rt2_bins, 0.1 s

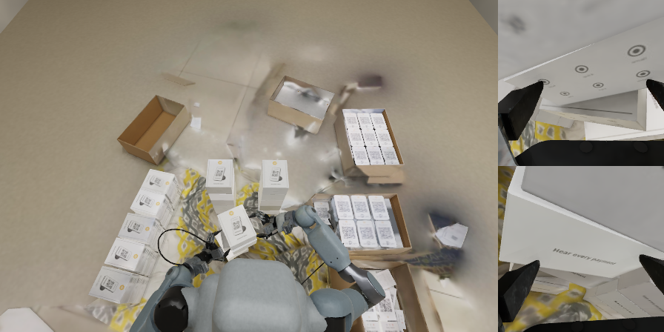R 337 20 319, -8 84 -53, 71 42 56, 101. L 270 131 316, 66 -52 -53, -75 -45 -48, 101. Camera 47 19 1499, 48 2 -88, 7 -100 1

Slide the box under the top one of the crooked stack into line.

0 129 131 128 128 128 124 0 131 132 128 129 128 124 0
